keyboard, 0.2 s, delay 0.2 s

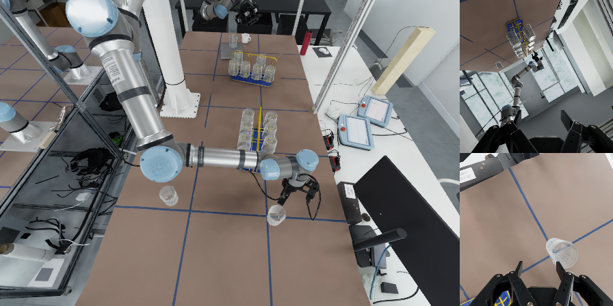R 267 873 356, -2 100 -5, -54 -6 -84, 80. L 108 476 1288, -1 -3 -100, 86 -50 0, 88. Camera 1004, 1 82 57, 100 -1 0

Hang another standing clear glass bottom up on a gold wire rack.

R> d1 r1 w1 x1 L> x1
